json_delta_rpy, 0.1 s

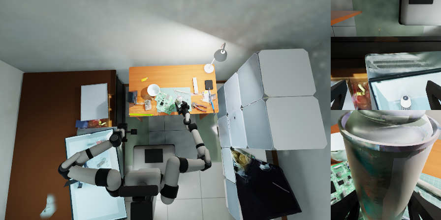R 544 -250 91, 87 44 -25, 45 -89 0, 51. L 302 177 147, 0 0 -100, -100 1 0, 89. Camera 212 -131 1465, 19 -1 -98, -4 -100 0

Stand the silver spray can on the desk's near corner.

{"right": {"position": {"x": 0.9, "y": 1.1, "z": -0.4}, "rotation": {"roll": 0.1, "pitch": -0.3, "yaw": 0.5}, "grip": 0.11}, "left": {"grip": 0.98}}
